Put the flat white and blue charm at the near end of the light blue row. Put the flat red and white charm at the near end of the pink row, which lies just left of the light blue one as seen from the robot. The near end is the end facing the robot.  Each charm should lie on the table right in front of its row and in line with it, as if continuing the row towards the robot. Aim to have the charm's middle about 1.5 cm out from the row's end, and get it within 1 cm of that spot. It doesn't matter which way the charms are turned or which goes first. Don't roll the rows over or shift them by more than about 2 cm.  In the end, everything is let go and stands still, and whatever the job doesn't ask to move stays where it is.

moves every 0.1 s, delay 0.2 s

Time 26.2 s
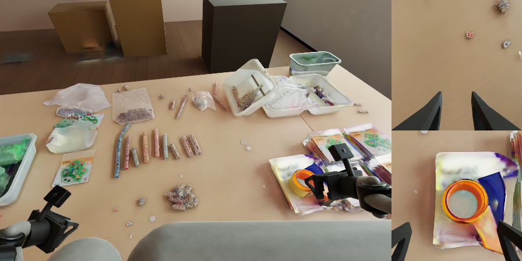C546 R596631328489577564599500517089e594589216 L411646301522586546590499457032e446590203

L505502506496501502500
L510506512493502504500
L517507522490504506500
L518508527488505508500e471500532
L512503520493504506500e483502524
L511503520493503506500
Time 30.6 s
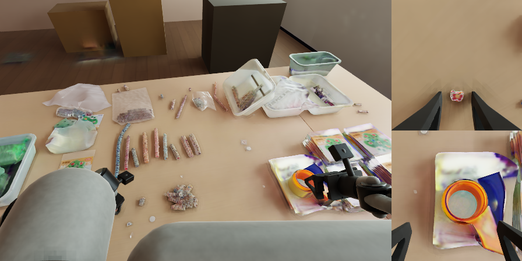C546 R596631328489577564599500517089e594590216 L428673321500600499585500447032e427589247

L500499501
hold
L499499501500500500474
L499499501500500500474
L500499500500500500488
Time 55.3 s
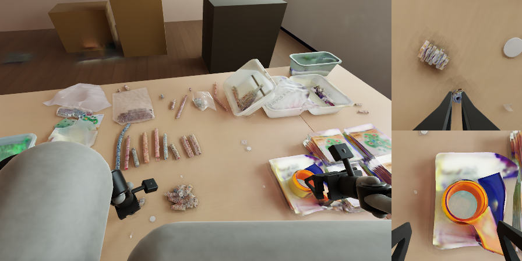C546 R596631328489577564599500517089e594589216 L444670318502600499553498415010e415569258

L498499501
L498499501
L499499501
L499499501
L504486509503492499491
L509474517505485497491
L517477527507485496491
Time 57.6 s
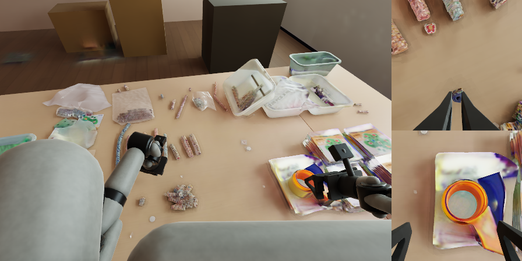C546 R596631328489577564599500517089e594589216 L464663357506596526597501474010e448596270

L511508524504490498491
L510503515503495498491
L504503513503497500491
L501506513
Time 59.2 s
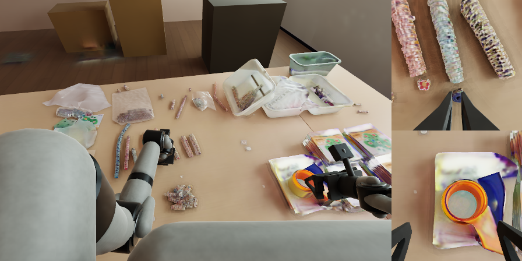C546 R596631328489577564599500517089e594589216 L468671373502594534600501491010e464594282

L502499501
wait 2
L501500500500500499514
L500500500500500499511
L500500500500500500508
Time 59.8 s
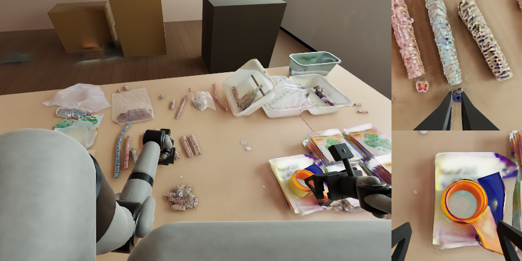C546 R596631328489577564599500517089e594589216 L469670374503594534600500490010e464594282

L499499500
hold
hold
L499494497
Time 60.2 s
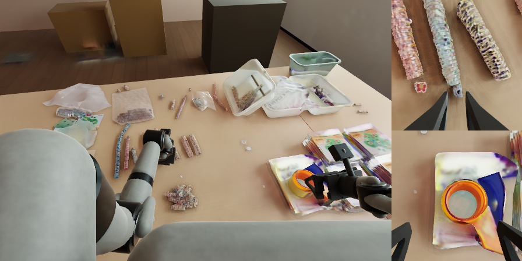C546 R596631328489577564599500517089e594589216 L469670374504594535600500490019e464594282

L498487495
L499476492
L497473486
L498472485
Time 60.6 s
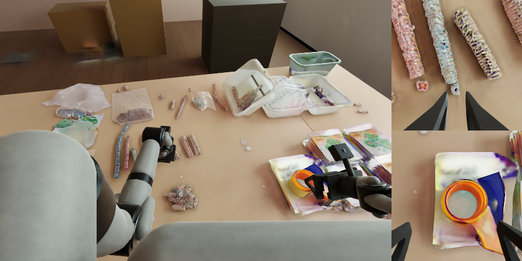C546 R596631328489577564599500517089e594589216 L469665374505593536600498490019e463595281

L498472485
L498485490
L497497496
L497503496
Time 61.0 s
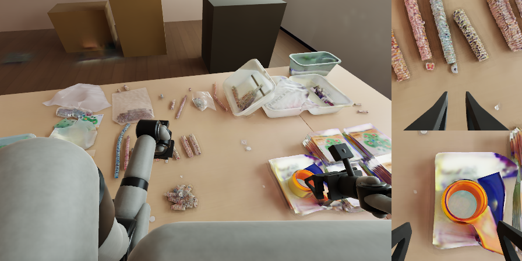C546 R596631328489577564599500517089e594589216 L470654370505593536599498490019e461598276

L497502497
L497501498
L498501498
L499501498
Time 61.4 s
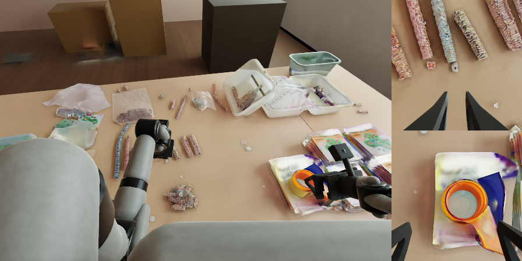C546 R596631328489577564599500517089e594589216 L469653369505593536599499490019e461598275

L499501498
hold
hold
hold
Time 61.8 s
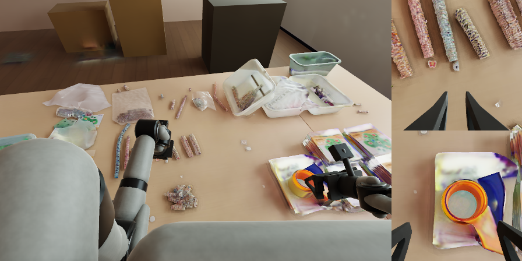C546 R596631328489577564599500517089e594589216 L469653369504593536600499490019e461598275

hold
hold
hold
hold
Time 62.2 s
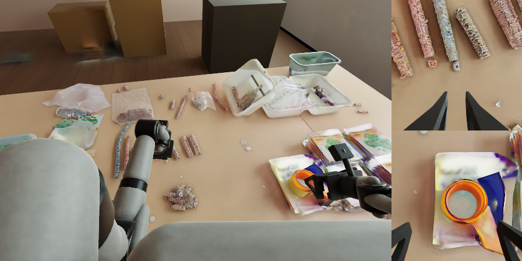C546 R596631328489577564599500517089e594589216 L469654369504593535600499490019e461598275

hold
hold
hold
hold
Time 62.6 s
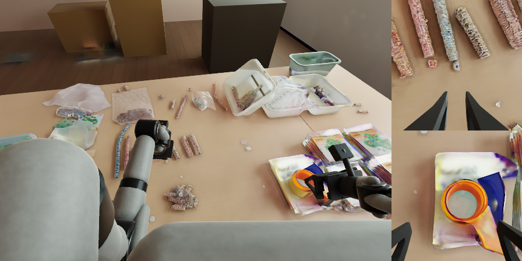C546 R596631328489577564599500517089e594589216 L469654369504593535600499490019e461598275

hold
hold
hold
hold
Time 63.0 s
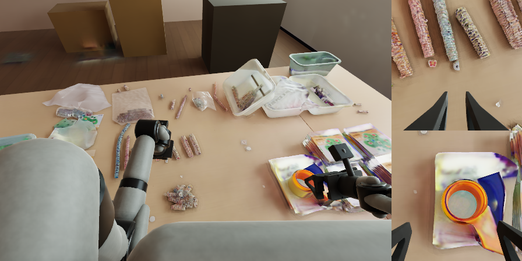C546 R596631328489577564599500517089e594589216 L469654369504593535600499490019e461598275

done
